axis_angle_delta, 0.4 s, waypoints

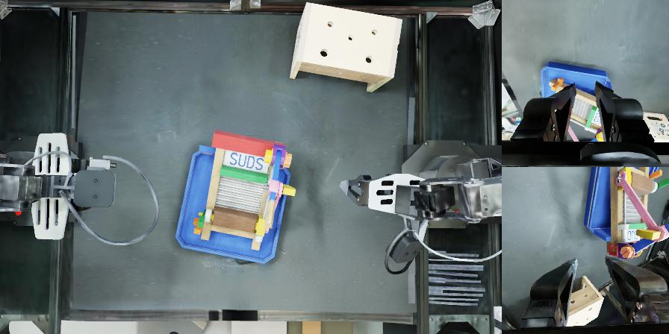R -4 -207 189, 6 49 -87, 0 87 49, 38. L -6 251 248, 0 -26 -97, 100 1 0, 22. Camera -4 -1 859, 5 -2 -100, 1 -100 2

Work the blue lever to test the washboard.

right position: 0.5 -1.3 -2.5; rotation: -0.81 0.15 0.57 7.0; gripper: 3.8
left position: 0.1 0.0 0.1; rotation: -0.80 -0.55 -0.22 0.3; gripper: 2.3
